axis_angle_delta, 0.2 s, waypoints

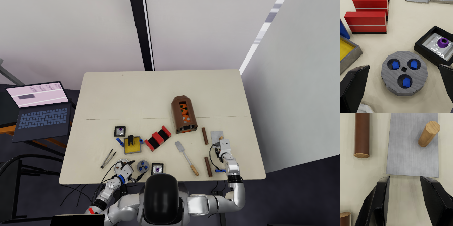R 289 -316 40, 63 6 -77, 10 -99 0, 35. L 176 151 58, 59 -66 -47, -75 -67 0, 79. Camera 29 -30 1069, 43 1 -90, 0 -100 0

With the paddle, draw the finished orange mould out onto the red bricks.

right position: -5.1 7.9 1.8; rotation: 0.25 -0.87 0.43 24.6; gripper: 3.6
left position: 0.0 0.0 0.0; rotation: -0.13 0.42 0.90 0.4; gripper: 8.0
